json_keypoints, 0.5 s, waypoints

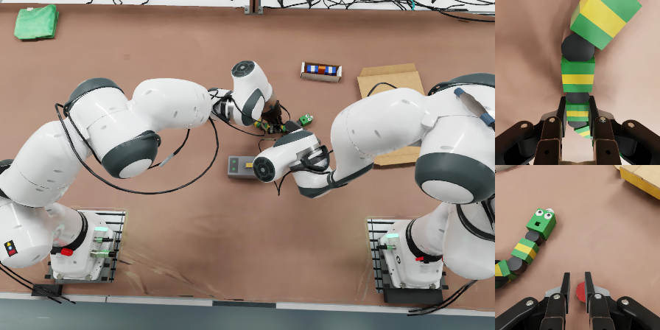R 320 -194 58, 53 -42 -73, -62 -79 1, 19. L 406 -117 23, -4 -37 -93, 99 -11 0, 25. Camera -142 -15 1094, 35 1 -94, 2 -100 -1
{"right": {"points": [255.9, -143.2, 146.3, 331.6, -178.5, 58.0, 307.6, -209.2, 58.2]}, "left": {"points": [411.1, -72.6, 134.5, 428.1, -119.7, 23.1, 383.7, -114.9, 23.3]}}

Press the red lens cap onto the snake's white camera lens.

{"right": {"points": [245.4, -145.9, 142.6, 319.3, -183.1, 53.5, 294.0, -213.0, 53.6]}, "left": {"points": [411.1, -72.6, 134.5, 415.8, -118.4, 23.2, 395.9, -116.3, 23.2]}}
